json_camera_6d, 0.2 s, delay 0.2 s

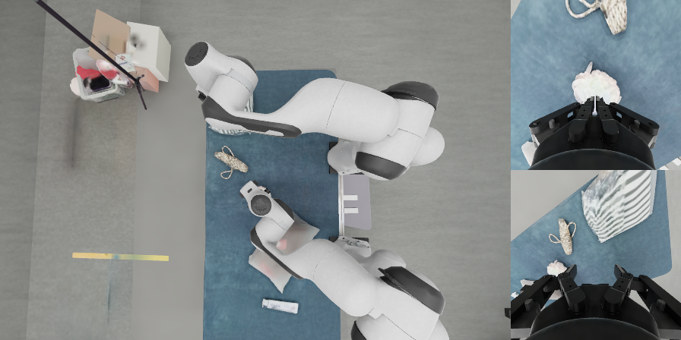R -66 -216 792, 23 19 96, 48 -88 6, 75. L 15 138 987, -1 7 100, 73 -68 5, 4. Camera 1078, 0 -7 -100
{"right": {"position": [-0.066, -0.216, 0.792], "rotation": [-0.848, -0.444, 0.291, 0.478, -0.877, 0.056], "gripper": 0.075}, "left": {"position": [0.015, 0.138, 0.987], "rotation": [-0.679, -0.733, 0.046, 0.734, -0.677, 0.055], "gripper": 0.004}}

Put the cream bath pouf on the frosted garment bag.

{"right": {"position": [-0.066, -0.216, 0.792], "rotation": [-0.848, -0.444, 0.291, 0.478, -0.877, 0.055], "gripper": 0.075}, "left": {"position": [0.020, 0.141, 0.922], "rotation": [-0.679, -0.732, 0.052, 0.734, -0.678, 0.049], "gripper": 0.000}}
